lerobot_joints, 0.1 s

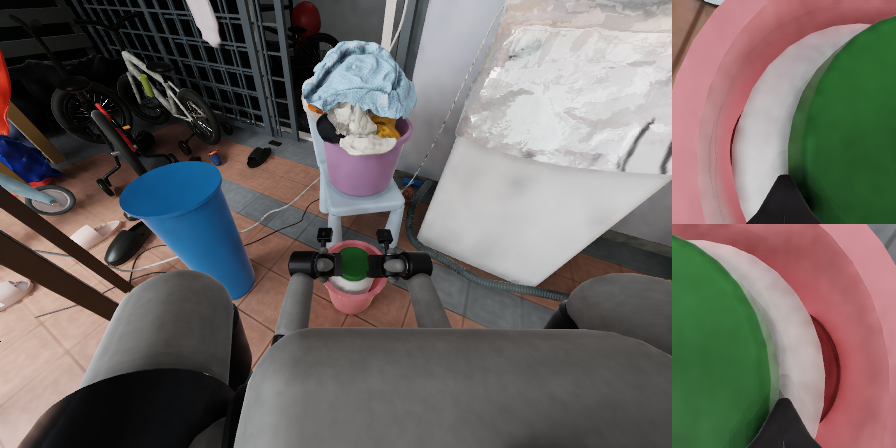R joints 23 1 -13 -120 3 65 1, 475 -64 222, 52 24 -82, 14 -97 -19, 0. L joints 23 3 -12 -121 5 65 0, 475 70 227, 53 -26 -81, -14 -97 22, 0. Torso joints 129. Base. Camera 62 59 858, 69 0 -73, 1 -100 0
{"right_j1.pos": 22.8, "right_j2.pos": 1.5, "right_j3.pos": -12.8, "right_j4.pos": -119.6, "right_j5.pos": 2.7, "right_j6.pos": 65.3, "right_j7.pos": 1.0, "right_grip.pos": 0, "left_j1.pos": 23.0, "left_j2.pos": 3.2, "left_j3.pos": -11.6, "left_j4.pos": -121.1, "left_j5.pos": 5.4, "left_j6.pos": 65.1, "left_j7.pos": 0.3, "left_grip.pos": 0, "t1.pos": 128.8, "forward.pos": 0.0, "left.pos": 0.0, "turn_left.pos": 0.0}

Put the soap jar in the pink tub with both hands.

{"right_j1.pos": 22.8, "right_j2.pos": 1.5, "right_j3.pos": -12.8, "right_j4.pos": -119.6, "right_j5.pos": 3.1, "right_j6.pos": 65.2, "right_j7.pos": 1.4, "right_grip.pos": 0, "left_j1.pos": 23.0, "left_j2.pos": 3.2, "left_j3.pos": -11.6, "left_j4.pos": -121.1, "left_j5.pos": 5.4, "left_j6.pos": 65.0, "left_j7.pos": 0.1, "left_grip.pos": 0, "t1.pos": 116.9, "forward.pos": 0.1, "left.pos": 0.1, "turn_left.pos": 0.0}
